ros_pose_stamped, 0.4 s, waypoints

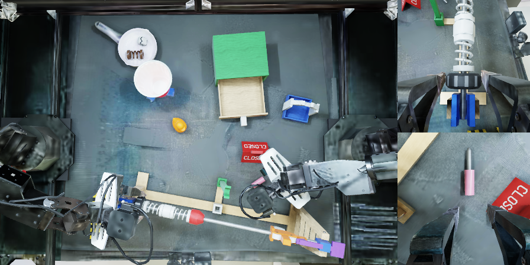R -77 -201 64, -13 18 -97, 81 58 0, 34. L -137 130 173, -10 -60 -80, -99 16 1, 45. Camera -9 -22 846, 7 2 -100, 1 -100 -2
right_pose: {position: {x: -0.0775, y: -0.2011, z: 0.0642}, orientation: {x: -0.454, y: -0.884, z: -0.052, w: 0.103}}
right_gripper: {position: 0.0338}
left_pose: {position: {x: -0.1373, y: 0.1305, z: 0.1730}, orientation: {x: 0.616, y: -0.720, z: 0.205, w: 0.244}}
left_gripper: {position: 0.0447}

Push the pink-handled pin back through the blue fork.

right_pose: {position: {x: -0.0783, y: -0.2005, z: 0.0617}, orientation: {x: -0.451, y: -0.885, z: -0.051, w: 0.102}}
right_gripper: {position: 0.0344}
left_pose: {position: {x: -0.1372, y: 0.1311, z: 0.1725}, orientation: {x: 0.617, y: -0.720, z: 0.204, w: 0.244}}
left_gripper: {position: 0.0000}
